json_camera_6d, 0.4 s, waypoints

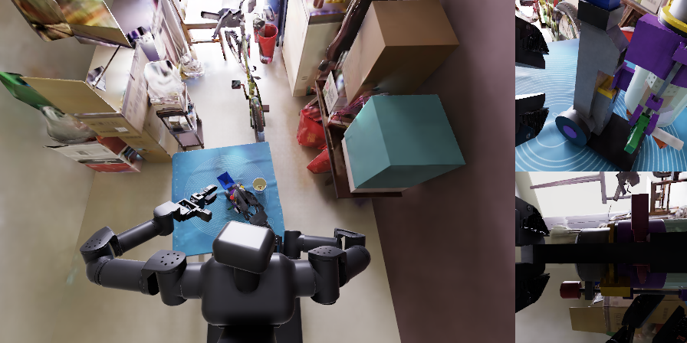R -74 111 1022, -57 -79 23, -82 53 -21, 16. L -238 113 1208, 51 -32 80, -16 88 45, 29. Camera 1341, -1 -35 -94
{"right": {"position": [-0.074, 0.111, 1.022], "rotation": [-0.044, 0.314, 0.948, -0.821, 0.529, -0.213], "gripper": 0.016}, "left": {"position": [-0.238, 0.113, 1.208], "rotation": [0.847, 0.356, -0.395, -0.158, 0.878, 0.452], "gripper": 0.029}}

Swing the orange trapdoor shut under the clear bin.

{"right": {"position": [-0.078, 0.105, 1.026], "rotation": [-0.040, 0.316, 0.948, -0.821, 0.530, -0.212], "gripper": 0.000}, "left": {"position": [-0.238, 0.113, 1.208], "rotation": [0.847, 0.356, -0.394, -0.158, 0.877, 0.453], "gripper": 0.030}}
